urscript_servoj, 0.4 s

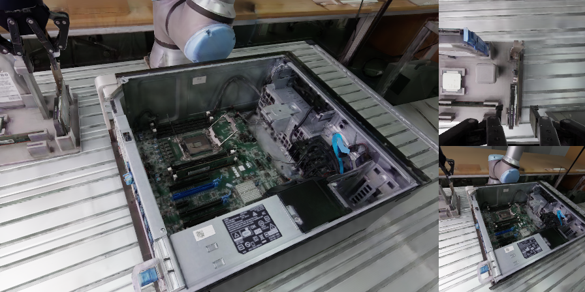R joints 8 -107 128 -110 -91 -79, 173 -320 172, -4 1 -100, 4 100 1, 37. Camera 701 -243 490, -55 37 -75, 42 90 14
servoj([0.1371, -1.8708, 2.2305, -1.9257, -1.5943, -1.3833])
rq_move(151)

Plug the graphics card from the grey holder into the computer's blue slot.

servoj([0.0769, -1.7848, 2.4061, -2.2083, -1.5203, -1.4124])
rq_move(143)
